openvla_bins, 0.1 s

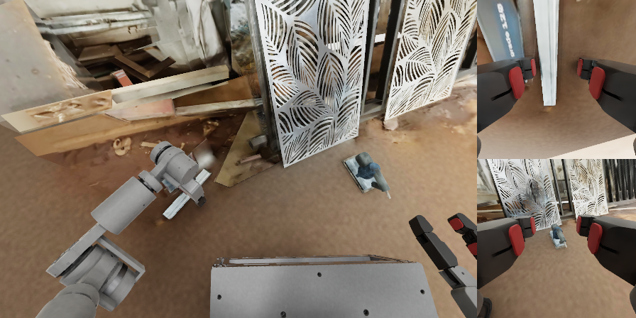R 620 193 605, -4 -74 67, 100 -3 3, 106. L -222 166 911, -5 41 91, 76 61 -23, 106. Camera 941, 2 -35 -94

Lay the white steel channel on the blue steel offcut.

128 128 128 128 128 128 255 128 128 129 128 128 128 255
